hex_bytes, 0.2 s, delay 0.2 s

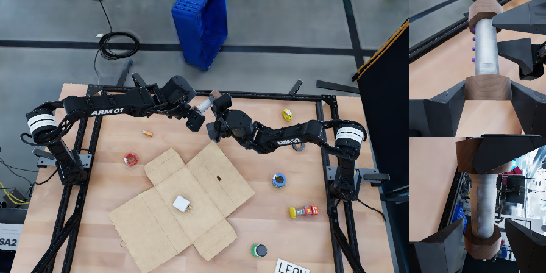R 37 869 483, -55 25 79, -16 -97 19, 46. L -25 873 451, 59 76 25, 64 -26 -72, 46. Camera 992, 1 92 38, 100 -1 0

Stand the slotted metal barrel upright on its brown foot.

7F68008338008008006D7800800800800800800FFF
